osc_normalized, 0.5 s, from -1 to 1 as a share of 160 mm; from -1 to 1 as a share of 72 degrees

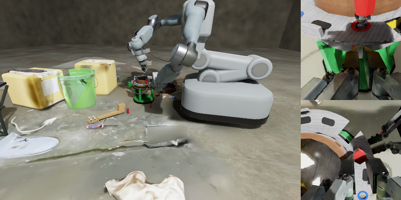R 355 12 242, -25 -7 -97, -22 98 -1, 15. L 351 20 156, 51 -74 -43, -83 -56 -3, 7. Camera 43 1275 603, 20 -89 -40, -98 -22 0

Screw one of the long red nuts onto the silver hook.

[0.005, -0.003, -0.056, 0.000, 0.000, 0.000, 1.00, 0.001, 0.000, 0.001, 0.000, 0.000, 0.000, 1.00]
